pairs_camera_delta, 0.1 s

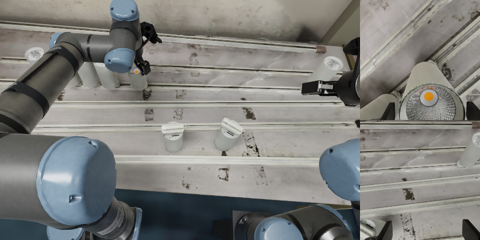R 380 -75 571, 5 -5 100, 100 8 -4, 88. L -180 -218 866, -10 26 96, 72 68 -12, 88. Camera 892, 2 -42 -91

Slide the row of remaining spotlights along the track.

L: position x=+0 y=+2 z=+7 rotation rx=-0.1 ry=+0.0 rz=+0.0
